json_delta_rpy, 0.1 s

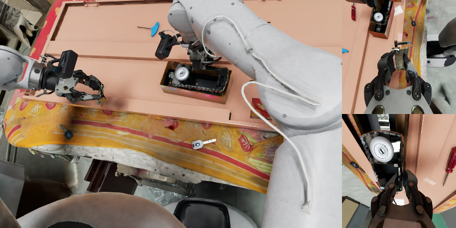R 527 -73 109, -1 6 -100, 98 -21 -2, 12. L 403 217 197, 0 -77 -64, -100 0 0, 22. Camera 148 -198 732, 32 31 -90, 11 -95 -29

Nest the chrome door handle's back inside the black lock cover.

{"right": {"position": {"x": 0.5, "y": 0.7, "z": -2.1}, "rotation": {"roll": 0.9, "pitch": -1.4, "yaw": -0.2}, "grip": 0.00}, "left": {"grip": 0.00}}
